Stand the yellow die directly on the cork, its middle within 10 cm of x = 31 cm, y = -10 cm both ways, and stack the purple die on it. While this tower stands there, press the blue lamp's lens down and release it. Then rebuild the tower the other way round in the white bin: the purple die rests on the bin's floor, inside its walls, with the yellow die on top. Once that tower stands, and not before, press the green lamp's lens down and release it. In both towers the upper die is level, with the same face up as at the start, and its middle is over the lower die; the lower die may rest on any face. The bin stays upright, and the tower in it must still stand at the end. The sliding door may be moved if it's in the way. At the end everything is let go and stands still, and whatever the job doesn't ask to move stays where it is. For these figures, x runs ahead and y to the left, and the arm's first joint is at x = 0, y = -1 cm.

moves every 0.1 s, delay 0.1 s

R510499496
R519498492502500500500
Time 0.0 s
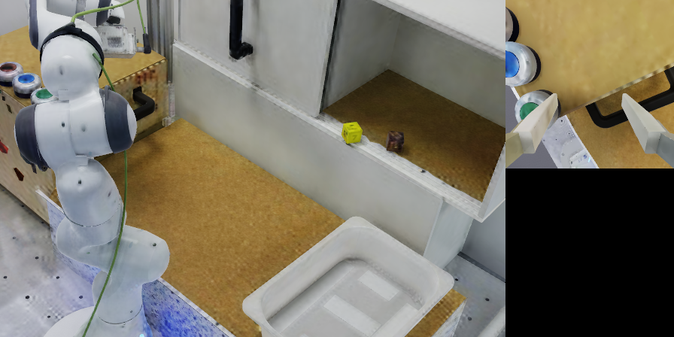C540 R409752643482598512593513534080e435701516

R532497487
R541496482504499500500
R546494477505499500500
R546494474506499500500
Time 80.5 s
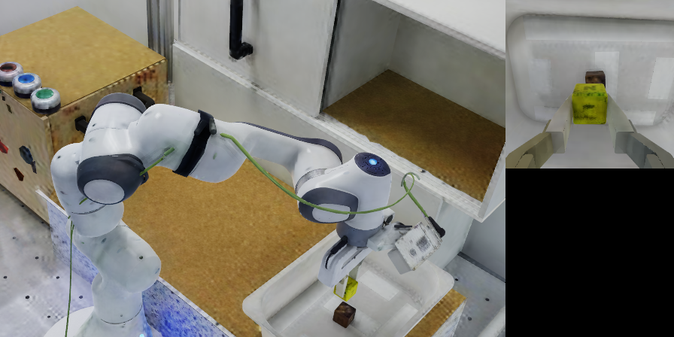C540 R571794506499600499566501575036e454702506

R510522503
R509519503
R509517503
R508516504502498499490
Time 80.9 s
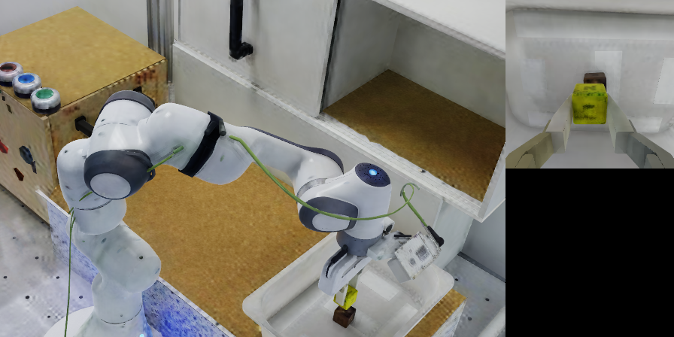C540 R572800506499600498566502575036e457702508

R508514504
R508514503
R508513503502498499490
R508512503502498498490
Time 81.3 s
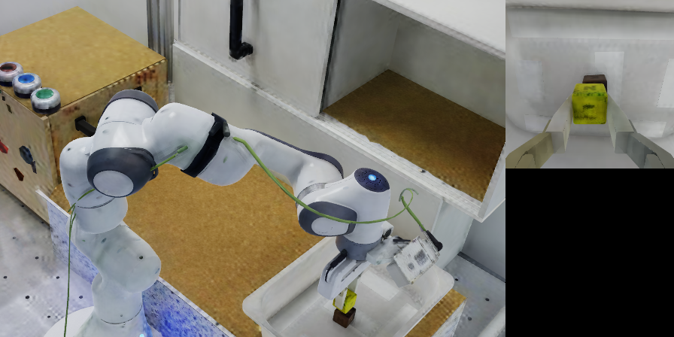C540 R572803506499600498566502575036e458702509

R508512503502498498490
R508511503502498499490
R508509503502498499490
R508507503502497499490
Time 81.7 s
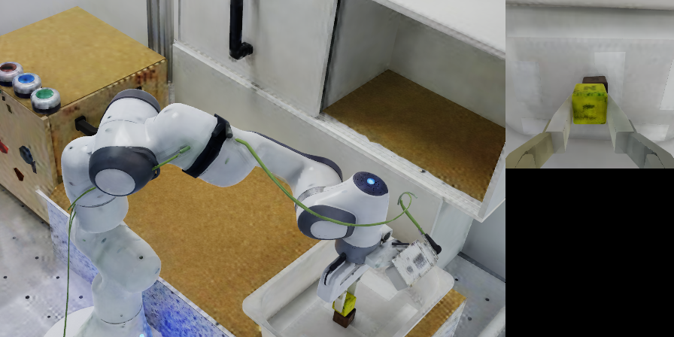C540 R572806506499600498566502575036e459702510

R509505503502497499490
R508504503502497498490
R508504503502498498490
R508503503502498498490
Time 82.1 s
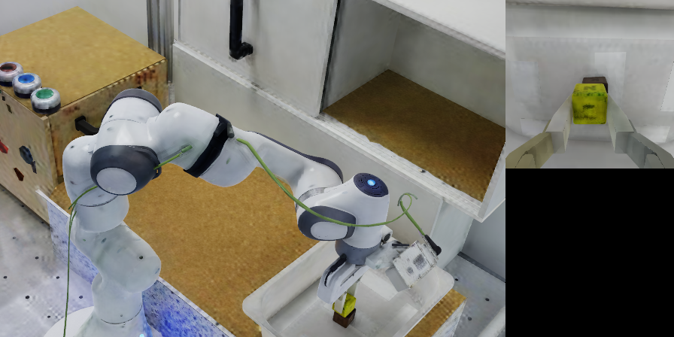C540 R572806506499600498566502575036e460702511

R506503502
R504503500
R503502499
R502500499
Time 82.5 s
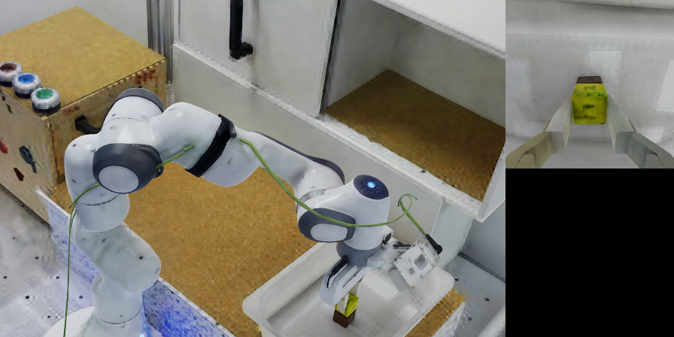C540 R573807507500600500565500576036e460702512

hold
hold
hold
R501499500500500501529
R500499500500500501529
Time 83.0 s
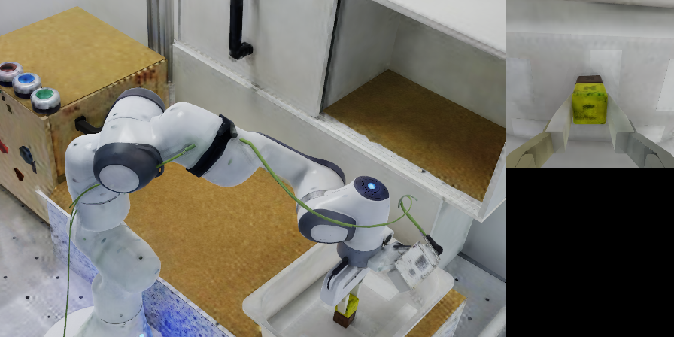C540 R574807507501600500565500576039e461702512

R500499500500500501525
R500498500500500500505
R499498501
R499498501
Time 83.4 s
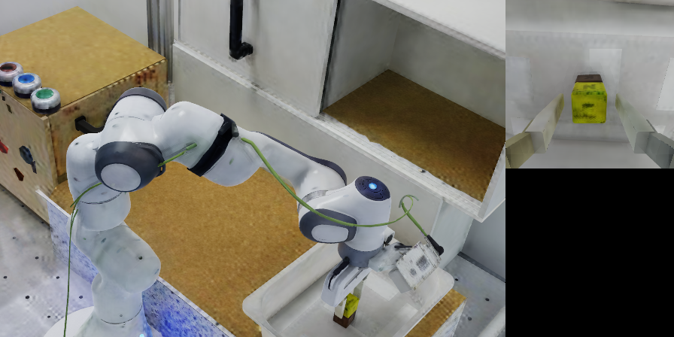C540 R574807507501600500565500576064e461702512

R498499500
R498492500
R498485500
R497472501
R496460501
R491452504
R486449505
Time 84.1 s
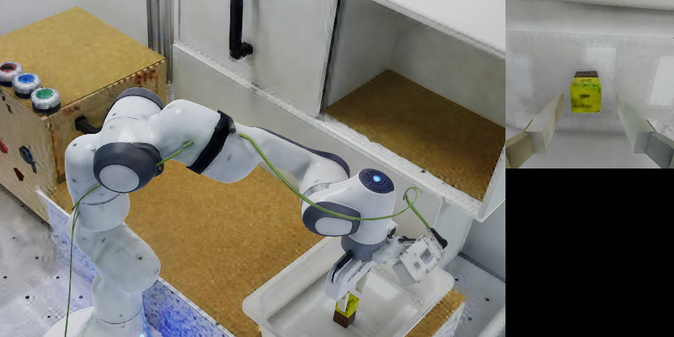C540 R575799508500600501564499577064e459702511

R477453511
R469459516
R462468521
R458476523
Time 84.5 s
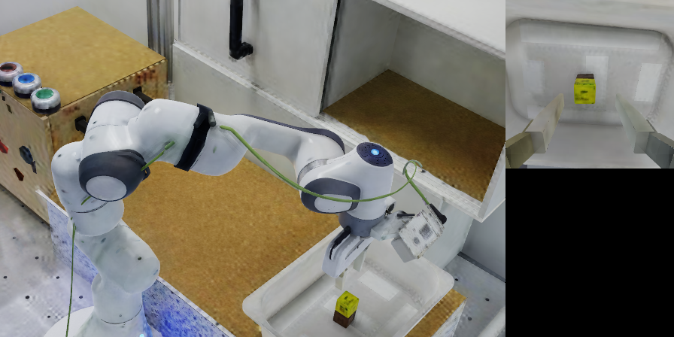C540 R571788512500600501563499578064e453701506

R455483525
R453487525
R453488524499502499460
R453488523498502499460
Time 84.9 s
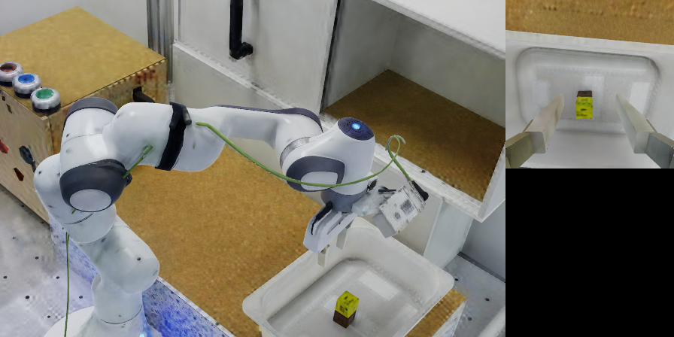C540 R561781521499600501563500578057e444702501

R454488522498502499460
R454488522498503499471
R455488522498503498484
R456488521498503498500
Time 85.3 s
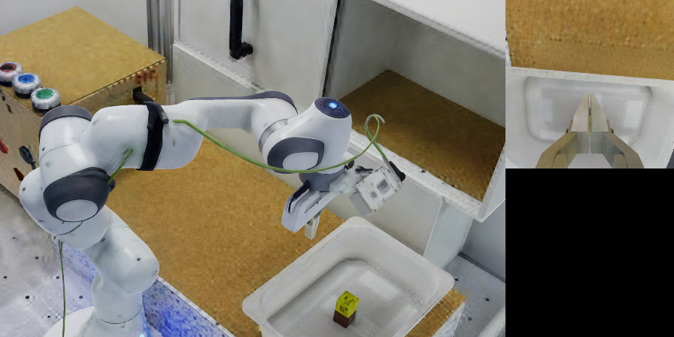C540 R550776530498600501563500578000e436704496

R456488521498503498500
R456489520499503498500
R457489522499503498500
R457489523
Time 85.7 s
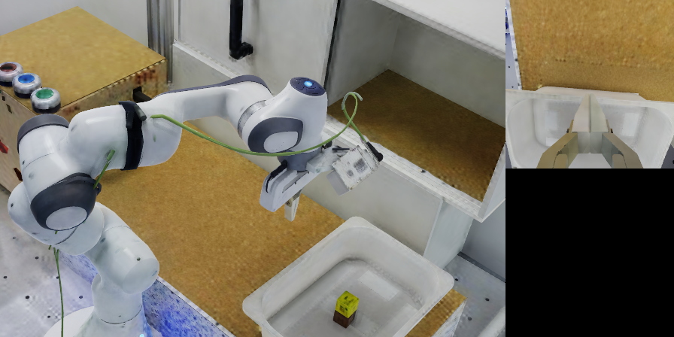C540 R537771539499600499563501578000e428707492

R456489525
R456489527
R456489527
R457489527
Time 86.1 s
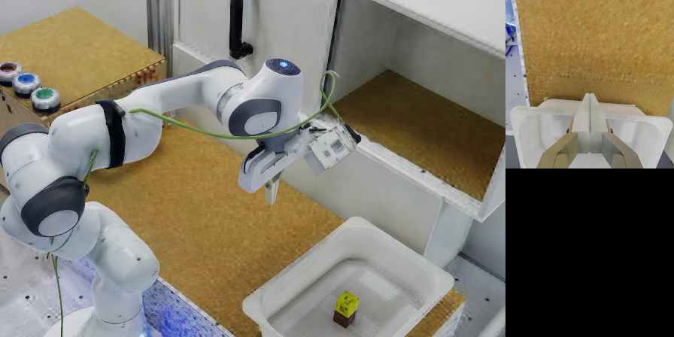C540 R528767546500600499563501578000e423709490

R457489527
R458489526
R458490526
R458490525
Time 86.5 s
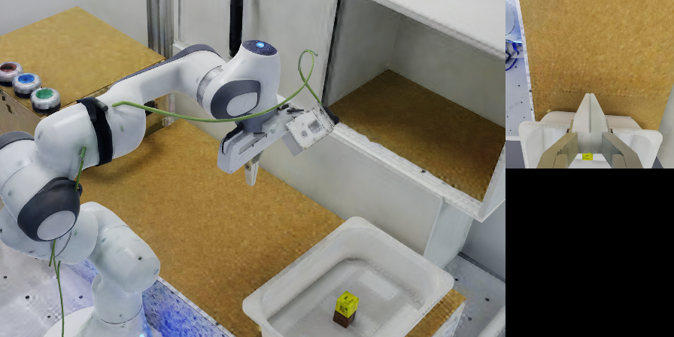C540 R517762556500600499563501578000e420711488

R458490524
R458490524501503500500
R458489523501503500500
R458489523501503500500
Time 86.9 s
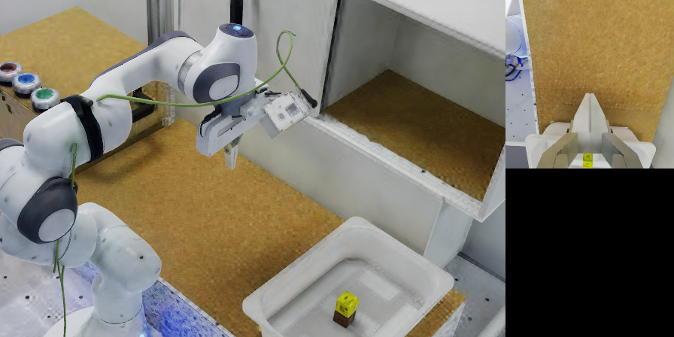C540 R504758565500600500562500578000e418713486

R458488523500503500500
R459487522500504500500
R459487522500504500500
R460487522500504500500
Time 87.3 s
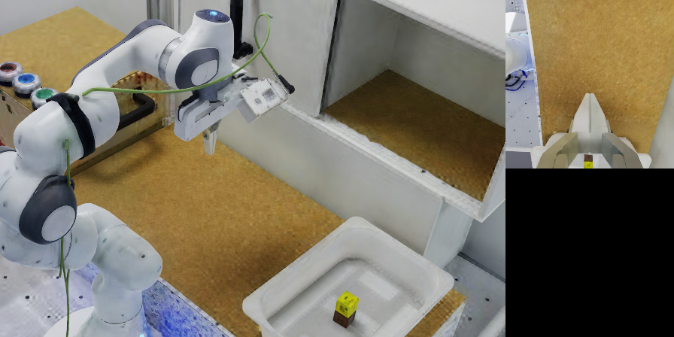C540 R493756573500600500562500578000e417714485

R459488521500504500500
R459488521500504499500
R459488521500504499500
R459489520500504499500
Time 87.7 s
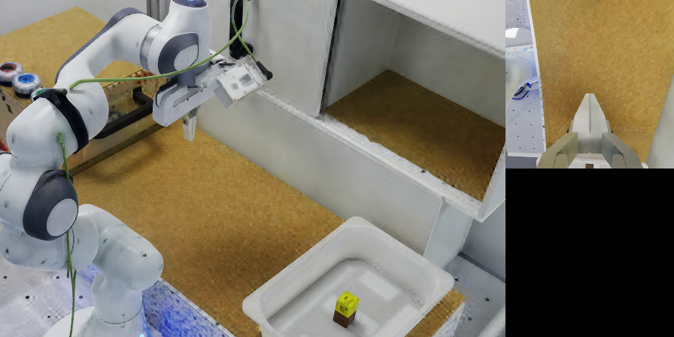C540 R479752582500600500562500578000e416714485

R459489520500504500500
R459489520500504500500
R459490520500504500500
R460490520499504500500
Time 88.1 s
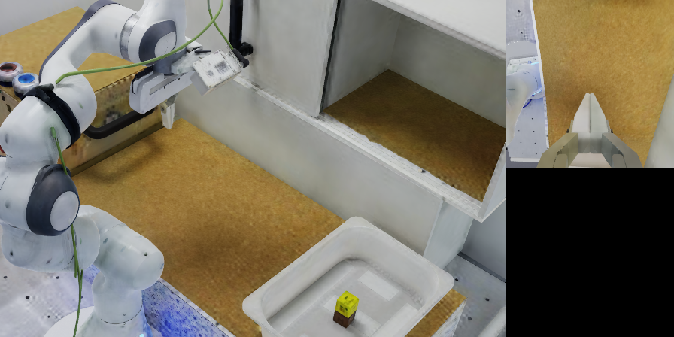C540 R468750588500600501562499578000e416714486

R460491521499504500500
R460491521499504501500
R459492521499504501500
R459492521499504501500
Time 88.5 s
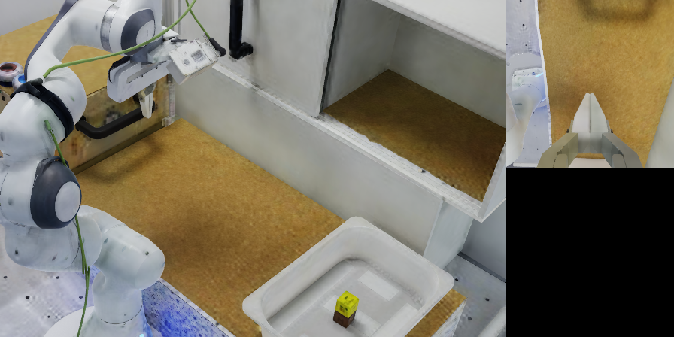C540 R454748596500600501562499579000e416713487

R459492520498504500500
R459492520498504500500
R459493520498504500500
R458493520499504500500
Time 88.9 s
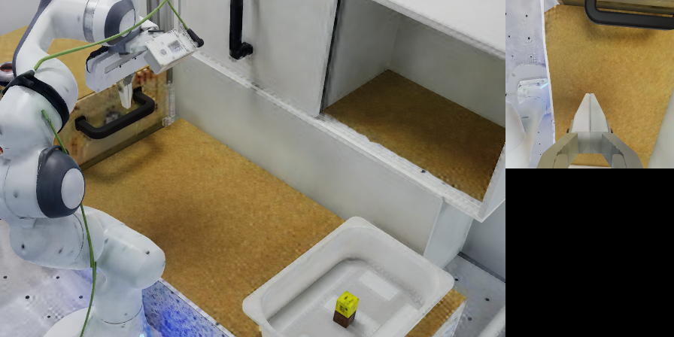C540 R441747602500600501562499579000e417711490

R458494520499504500500
R458494520499504500500
R458494520499504500500
R458494521500504500500
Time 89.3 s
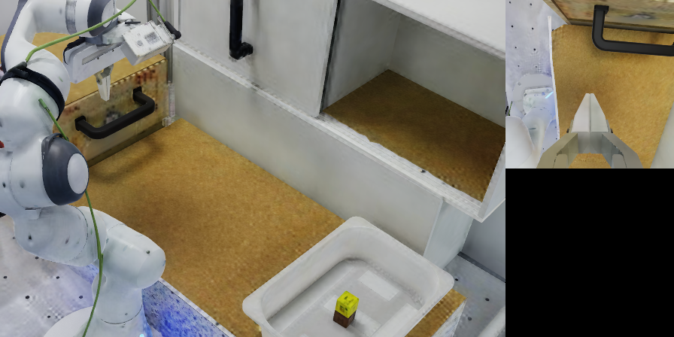C540 R429747607500600500562500579000e418710493

R458495521500504500500
R457495522500504500500
R457496523501505500500
R456496524501505500500
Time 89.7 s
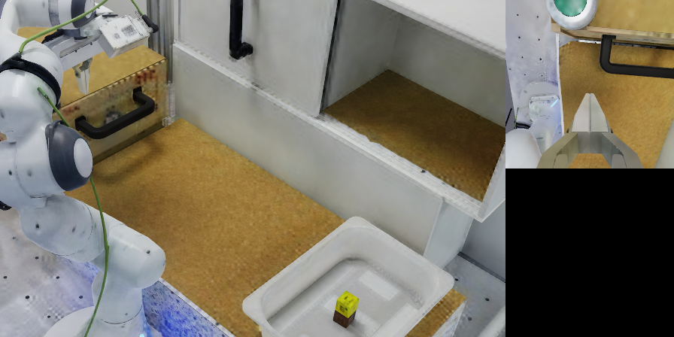C540 R414746613500600499561501579000e419707499

R456497524501505500500
R456496524501504500500
R458496524501504500500
R463496522501504500500
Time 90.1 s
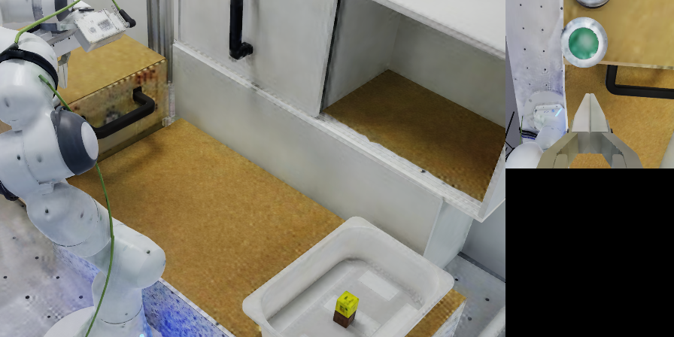C540 R400747618499600499561501579000e420705505

R472496520501505500500
R481501517502505499500
R488504516502505498500
R492507514502505497500
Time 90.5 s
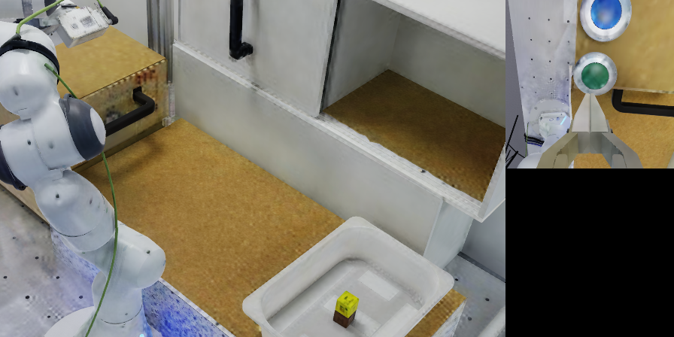C540 R392747622497600498561503579000e422704510

R497505511502505497500
R501506510502504496500
R505506508503504496500
R507507508503504496500
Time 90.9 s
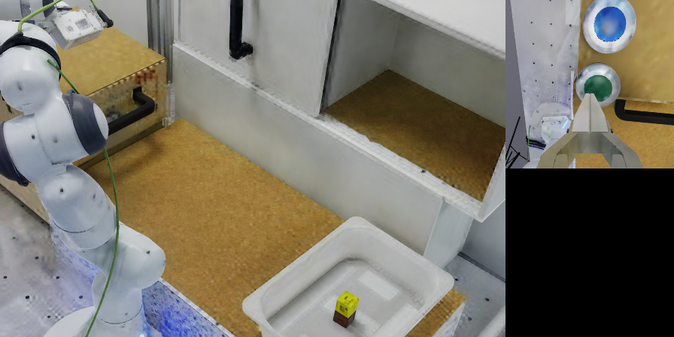C540 R388750623496600497561505579000e423703512

R508509507503505496500
R508511506503505495500
R508511505503505495500
R507509505503505495500
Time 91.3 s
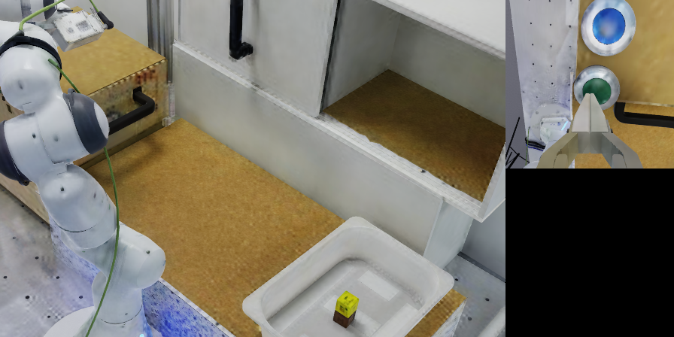C540 R388751624496600497561505579000e423703513

R508506504503505496500
R508504504503504496500
R508502504503504496500
R508502504503504496500
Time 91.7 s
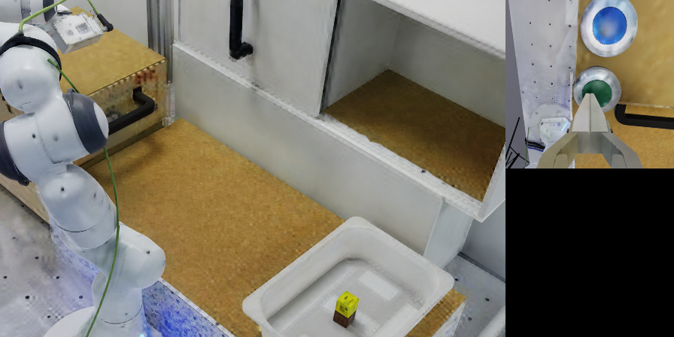C540 R388753624496600497561505579000e423703513

R508502504503504496500
R508502503503504496500
R505501501502503497500
R503501500502502498500
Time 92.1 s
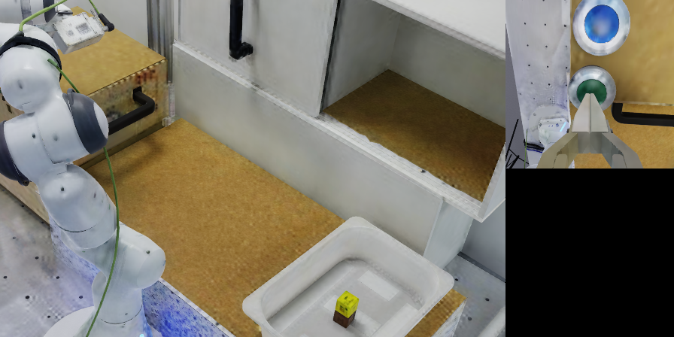C540 R389753625498600499564502577000e423703512

hold
R500500498
R500499498
hold
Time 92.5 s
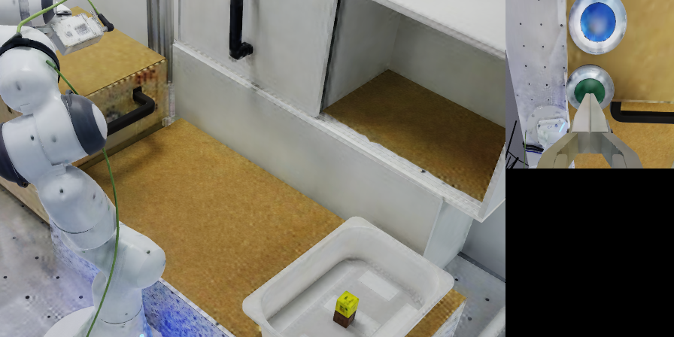C540 R390753625500600500565500576000e422704512

hold
hold
hold
hold
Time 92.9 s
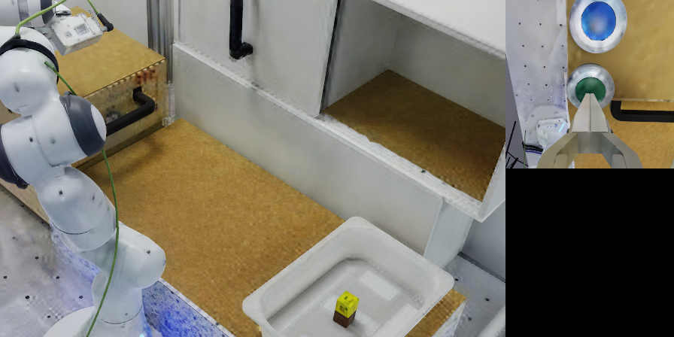C540 R390753625500600501565499576000e422704511

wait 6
R500503501
R500506501
R500507501
R499509501
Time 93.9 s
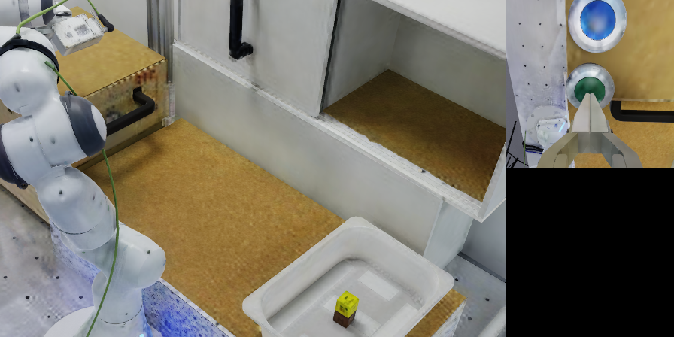C540 R390754625500600501565500576000e422704511

R499510501
R499508501
R499509501
R499509501
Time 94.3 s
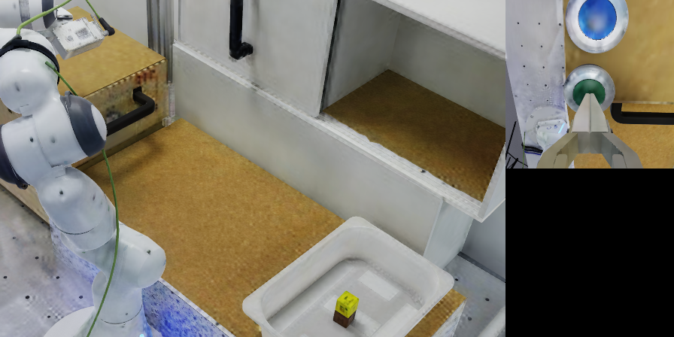C540 R390756625500600500565500576000e422704511

R498508501
R498509500
R498509500
R498509500
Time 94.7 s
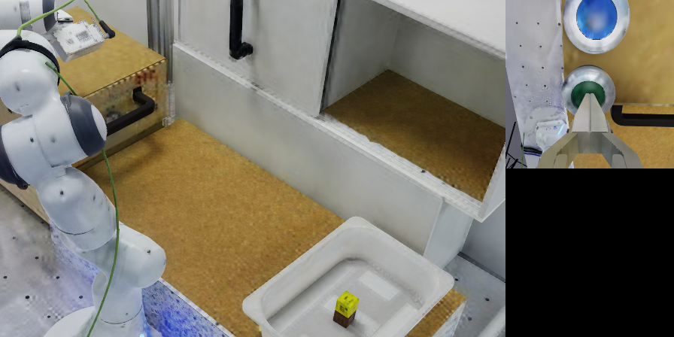C540 R391758625500600500565500576000e422704511

R498512500
R499515500
R499516499
R500500500500500500500
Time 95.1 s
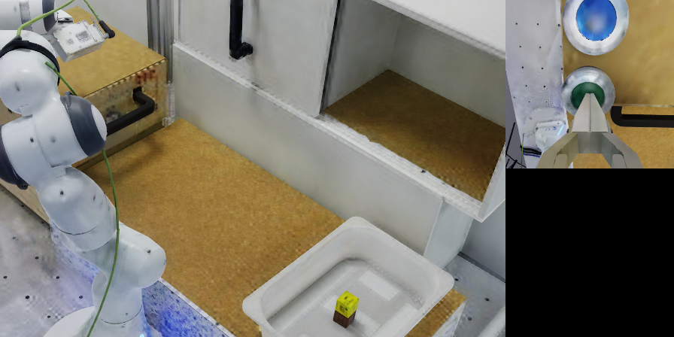C540 R390758626500600501565499576000e422704511

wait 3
R500495500
R500490500
R500479500500500500540
R500468500500500500540
R501460499499500500540
R502455498498500499540
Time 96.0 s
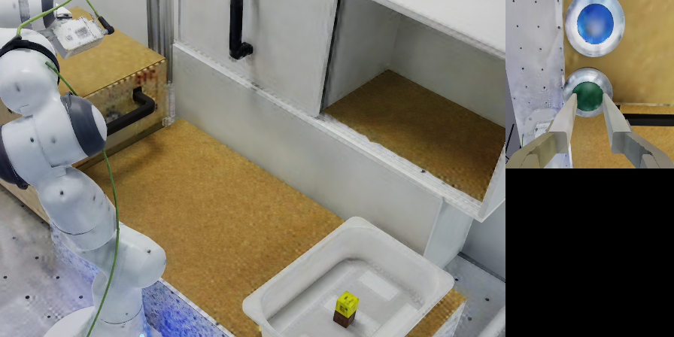C540 R390753626499600503565498576045e423704511

R502458499498501499535
R502463500498501500519
R502475500497501500505
R503485500497501500500
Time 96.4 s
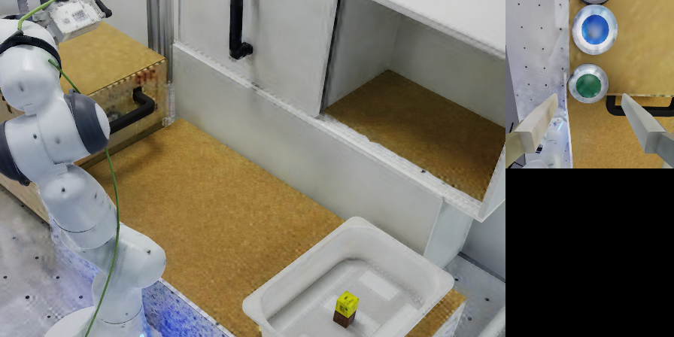C540 R389742626499600504564498577079e424703513

R503492500497502499500
R503495499497502499500
R503495498497502499500
R502495498
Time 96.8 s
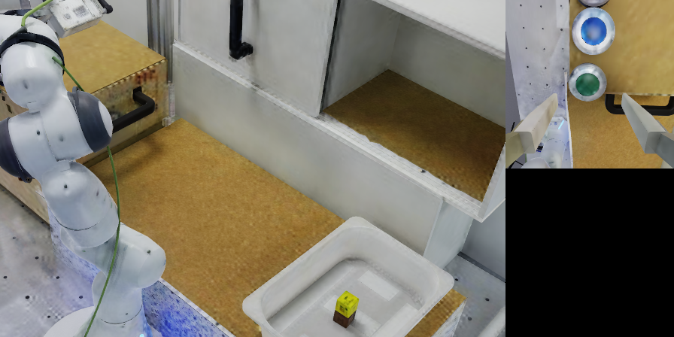C540 R390742626499600503564498577079e425703514

R501495499
R501497500
hold
hold
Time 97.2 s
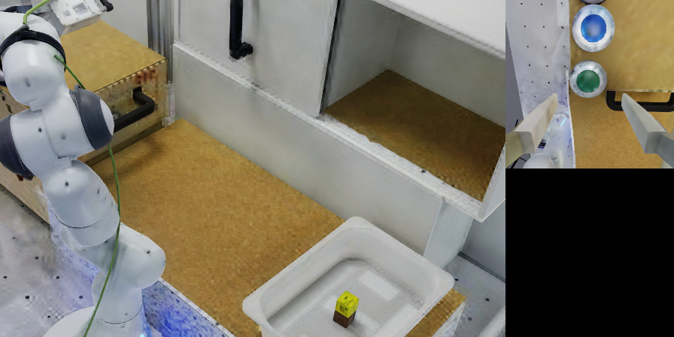C540 R390740626500600501565500576079e425703515

hold
hold
hold
hold
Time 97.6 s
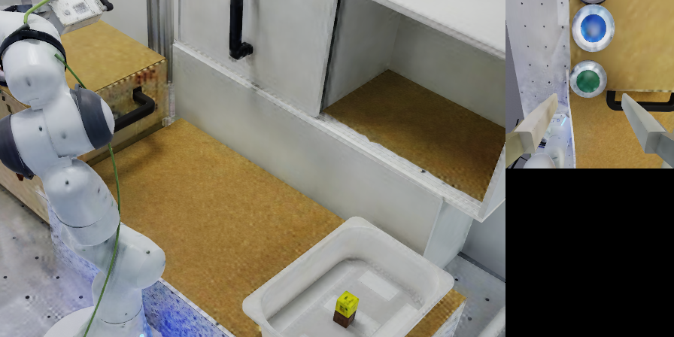C540 R390740626500600500565500576079e425703516

hold
hold
hold
hold
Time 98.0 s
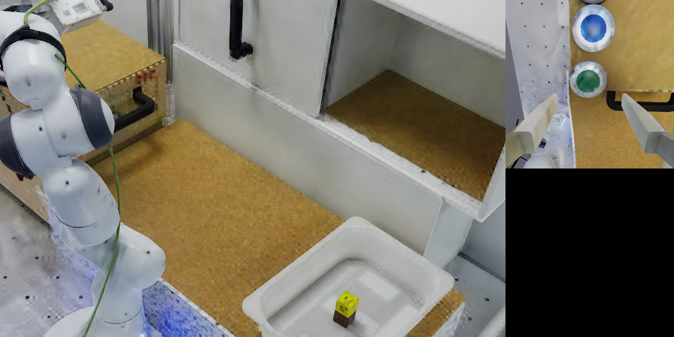C540 R390740626500600500565500576079e425703516

hold
hold
hold
hold
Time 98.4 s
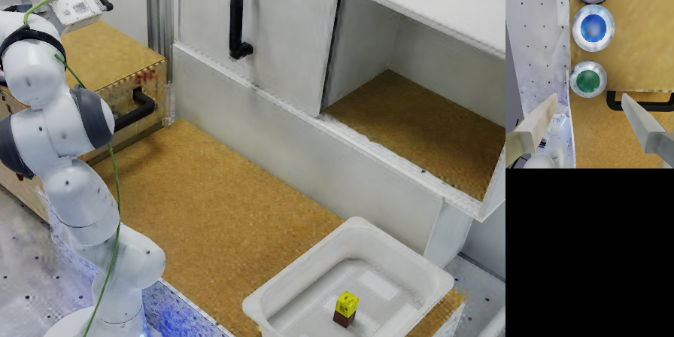C540 R390740626500600500565500576079e425703516

hold
hold
hold
hold
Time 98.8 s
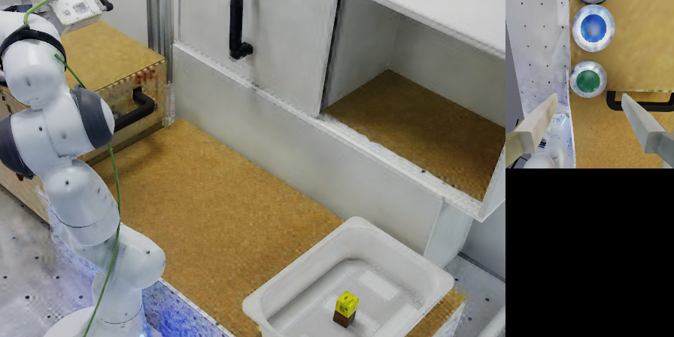C540 R390740626500600500565500576079e425703516

done
